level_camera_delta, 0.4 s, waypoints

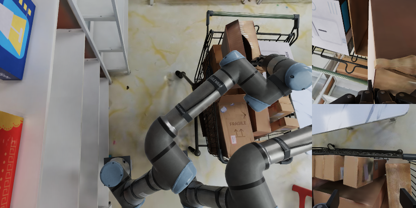R 821 864 88, 2 95 30, -6 31 -95, 88. L 503 718 417, 17 75 64, -96 27 -7, 4. Camera 1863, 5 96 26, 100 -5 0

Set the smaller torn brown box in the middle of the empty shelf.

R500500500 L354486575499475504496
